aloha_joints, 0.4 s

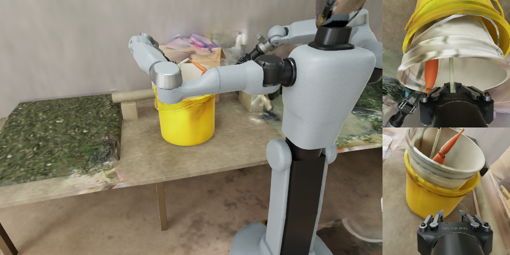R joints 41 66 -81 87 66 -19 -30, 558 123 335, 23 70 -68, 94 2 33, 36. L joints 154 -6 -123 -82 124 -22 -69, 495 456 383, 54 -62 -58, 76 65 0, 11. Camera -786 654 809, 84 -17 -51, -21 -98 -1
[2.679, -0.101, -2.147, -1.431, 2.170, -0.388, -1.197, 0.11, 0.716, 1.143, -1.406, 1.514, 1.160, -0.332, -0.520, 0.35]

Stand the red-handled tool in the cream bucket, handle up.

[2.687, -0.079, -2.143, -1.422, 2.194, -0.388, -1.199, 0.00, 0.716, 1.143, -1.406, 1.514, 1.160, -0.332, -0.520, 0.35]
